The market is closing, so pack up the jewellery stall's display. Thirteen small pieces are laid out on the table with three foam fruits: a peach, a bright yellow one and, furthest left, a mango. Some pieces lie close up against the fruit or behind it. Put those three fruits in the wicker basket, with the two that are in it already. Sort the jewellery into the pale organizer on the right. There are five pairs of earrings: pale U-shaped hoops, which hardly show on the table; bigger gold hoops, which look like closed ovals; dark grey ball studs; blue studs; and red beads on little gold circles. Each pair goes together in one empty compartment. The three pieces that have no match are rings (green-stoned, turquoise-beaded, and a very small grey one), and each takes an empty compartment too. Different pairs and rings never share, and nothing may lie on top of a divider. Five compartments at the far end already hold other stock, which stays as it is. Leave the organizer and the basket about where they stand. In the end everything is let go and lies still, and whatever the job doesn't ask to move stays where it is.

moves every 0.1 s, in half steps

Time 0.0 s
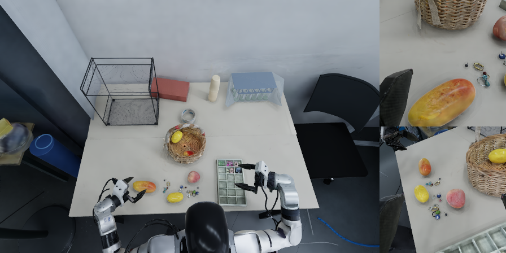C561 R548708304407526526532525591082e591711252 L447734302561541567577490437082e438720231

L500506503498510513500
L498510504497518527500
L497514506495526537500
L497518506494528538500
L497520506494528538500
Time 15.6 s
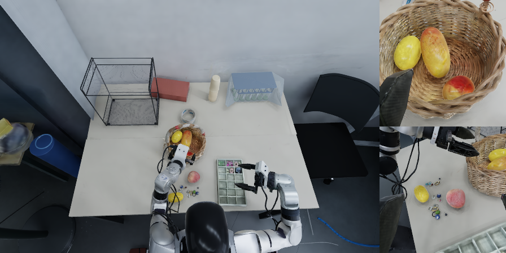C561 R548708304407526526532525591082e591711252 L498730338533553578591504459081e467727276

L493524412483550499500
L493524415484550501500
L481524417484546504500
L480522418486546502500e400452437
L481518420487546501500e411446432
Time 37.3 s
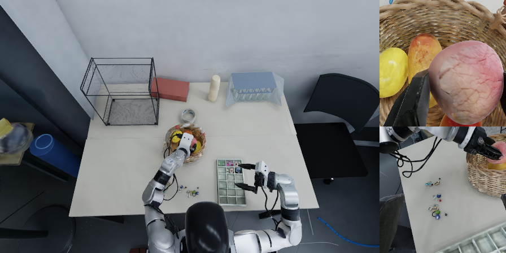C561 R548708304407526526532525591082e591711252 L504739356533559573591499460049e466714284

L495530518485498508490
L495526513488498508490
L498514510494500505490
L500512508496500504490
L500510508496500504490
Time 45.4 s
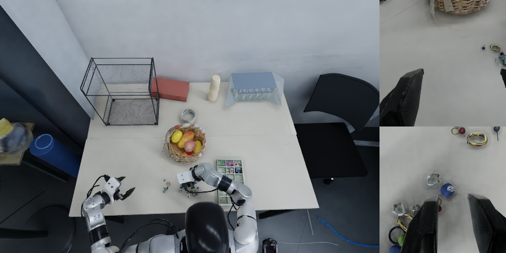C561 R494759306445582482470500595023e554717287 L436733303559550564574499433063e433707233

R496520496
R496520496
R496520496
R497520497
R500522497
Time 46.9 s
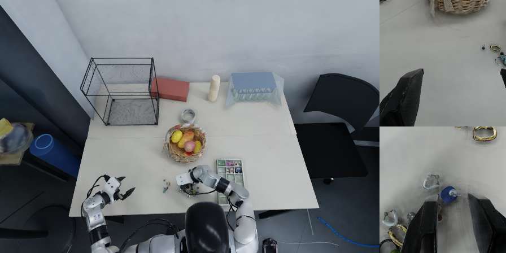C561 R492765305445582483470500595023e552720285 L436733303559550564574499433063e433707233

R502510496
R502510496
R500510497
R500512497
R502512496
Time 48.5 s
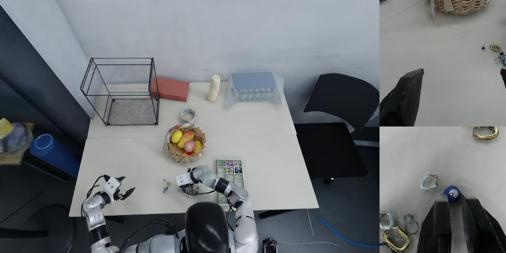C561 R492767306445582483470500595009e552720285 L436733303559550564574499433063e433707233

R500502500500500500491
R500500500500500500491
R500500500500500500491
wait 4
R501472499
R504442499
R534424499500494500491
R562424497499490499491
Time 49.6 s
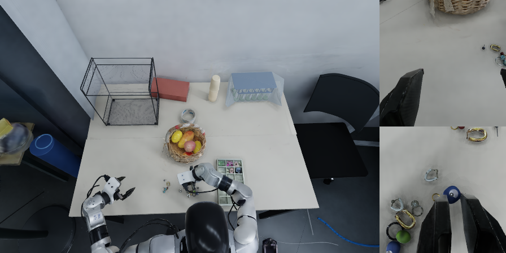C561 R494760306446583484469499595009e555717287 L436733303559550564574499433063e433707233

R581454499499488496491
R575474496500486497491
R572492499500486497491
R577498498500486497491
R576498501501486499491
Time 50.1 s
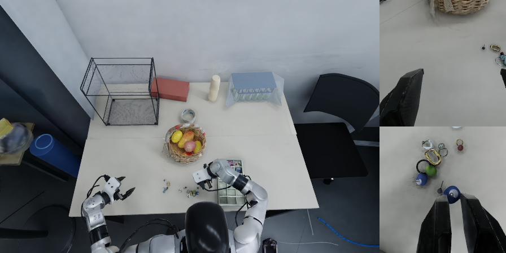C561 R515755307452585478460501592009e568712284 L436733303559550564574499433063e433707233

R579498504501488499491
R578498505501488499491
R580500505502488496491
R575500505503490497491e530476486
R552500504501494499491e522476491
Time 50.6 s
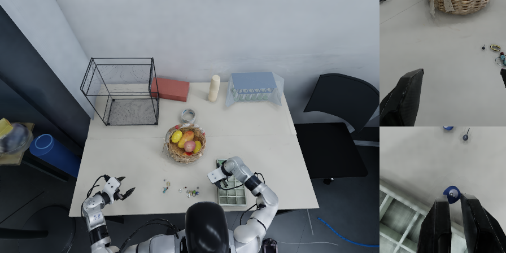C561 R532755308458587476452501588009e576709280 L436733303559550564574499433063e433707233

R541500500500494500491
R534500502500494500491
R539498505
R534500502499496499491
R531502501
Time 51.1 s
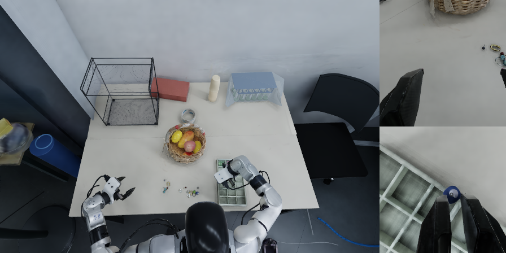C561 R539755308460588474448501585009e578706279 L436733303559550564574499433063e433707233

R525502501e507482499
R525500501500500500491e507480499
R523500498
R517502498
R518500502500502500491
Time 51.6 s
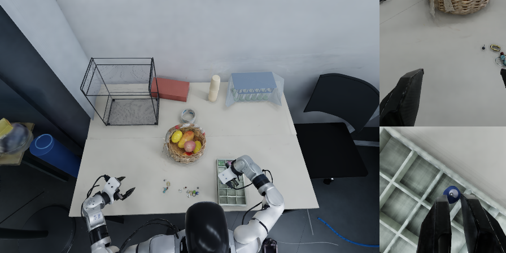C561 R543755308461588474446501584009e579704279 L436733303559550564574499433063e433707233

R513500502
R508500500
R507500499
R506500500
R506500500
R506500500
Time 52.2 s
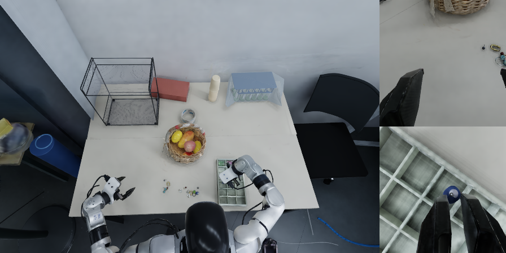C561 R544755308461588474446501584009e579704278 L436733303559550564574499433063e433707233

R504500499
hold
hold
hold
hold
R496510498
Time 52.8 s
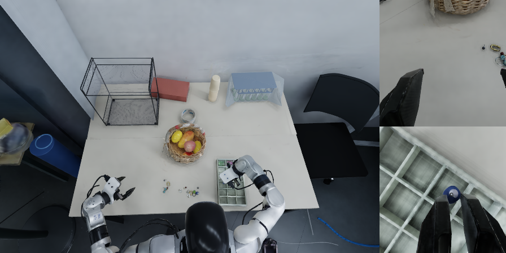C561 R544756308461588474447502585009e580704278 L436733303559550564574499433063e433707233

R493520495
R490524495
R493520495
R496518498
R499518499
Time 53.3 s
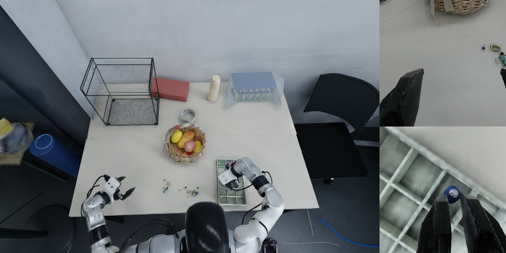C561 R543759307460588474447502585009e579706278 L436733303559550564574499433063e433707233

R499520499
R500518500e495496507
R500518500e494494508
R500512497
R500506500
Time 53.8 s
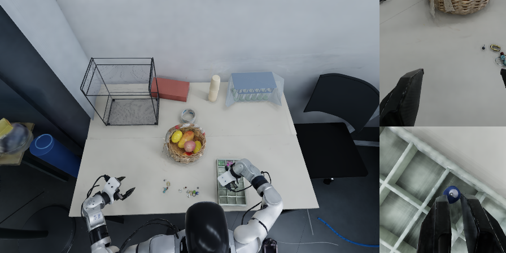C561 R543763306461588473447502585009e578706279 L436733303559550564574499433063e433707233

hold
hold
R497498503
R497498503
hold
hold
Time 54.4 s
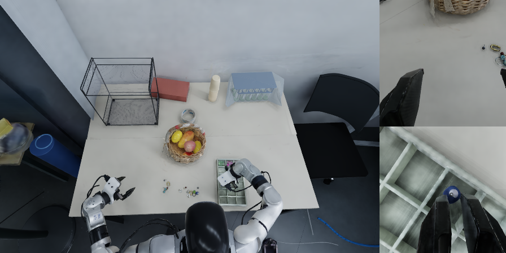C561 R543763307461588474447502585009e578706279 L436733303559550564574499433063e433707233

hold
R500500500500498500514
R500500500500498500506
hold
hold
hold
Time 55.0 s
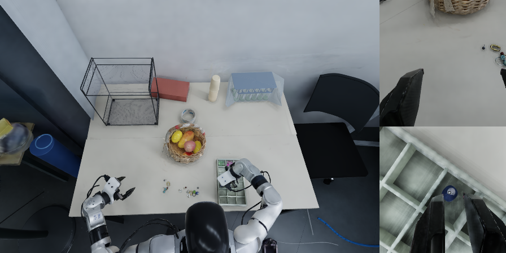C561 R543763307461588474446501584015e578705279 L436733303559550564574499433063e433707233

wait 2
R494474500500502500500
R490448498
R461452493500510503513
R431472490498516504513
R416486488498522504507
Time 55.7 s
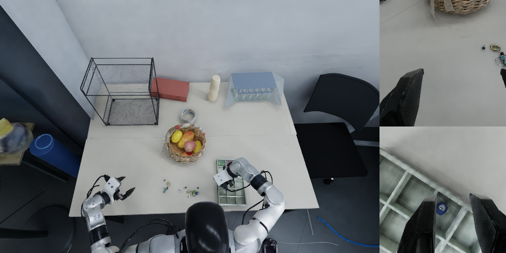C561 R536756306459588476451501587026e579702280 L436733303559550564574499433063e433707233

R444490495499518501500
R444498492499516501500
R432502494500518503500
R415504490500522503500
R441502492500518500500
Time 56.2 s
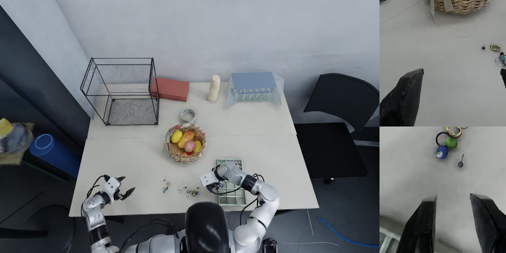C561 R522756304456587480462502592027e575703283 L436733303559550564574499433063e433707233

R441500494500518500500
R434502496501520501500
R421502494500522503500
R443500497501518501500
R455498501503516500500
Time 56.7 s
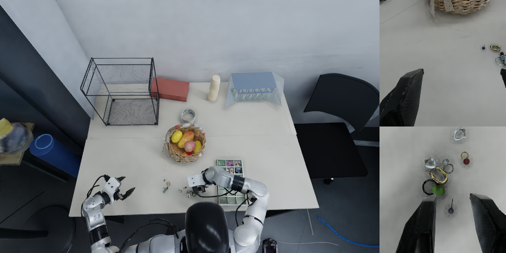C561 R507757302453587486475502597027e566706287 L436733303559550564574499433063e433707233

R456498499503514500500
R456498497501512501500
R465498500501512501500
R473496503503510503500
R476496503503508503500
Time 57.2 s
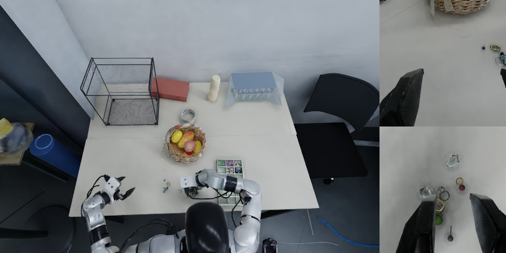C561 R500757301452587490483502598027e560708289 L436733303559550564574499433063e433707233

R480496502501506501500
R480498502
R481498503501506501500
R481496503503506503500
R484496501
